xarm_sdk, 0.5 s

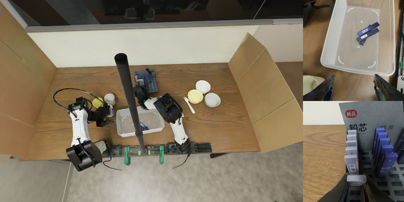R 466 36 94, 90 16 -40, 14 -99 -9, 18. L 173 196 181, 18 -64 -75, -96 -28 0, 54. Camera -166 -43 1007, 48 -2 -88, -4 -100 0
right.set_servo_cartesian([466.0, 35.8, 94.0, -167.6, -65.8, -3.4])
right.set_gripper_position(165)
left.set_servo_cartesian([173.1, 195.6, 180.6, 179.8, -41.8, -73.7])
left.set_gripper_position(490)

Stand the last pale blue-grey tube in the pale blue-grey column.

right.set_servo_cartesian([476.3, 42.0, 83.0, -181.1, -55.3, 9.3])
right.set_gripper_position(40)
left.set_gripper_position(498)
